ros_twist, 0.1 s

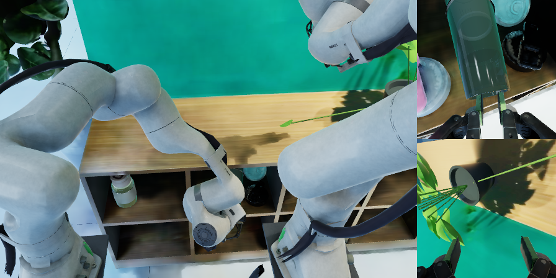R 421 -512 579, 25 -62 -74, 9 78 -62, 87. L 306 -162 29, 67 -33 -66, -33 -93 13, 25. Camera -427 -18 1092, 73 -6 -68, -8 -100 0

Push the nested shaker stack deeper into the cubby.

right_twist: {linear: {x: 0.000, y: 0.000, z: 0.000}, angular: {x: 0.00, y: 0.00, z: 0.00}}
right_gripper: {position: 0.087}
left_twist: {linear: {x: 0.065, y: -0.007, z: -0.001}, angular: {x: 0.00, y: 0.00, z: 0.00}}
left_gripper: {position: 0.024}
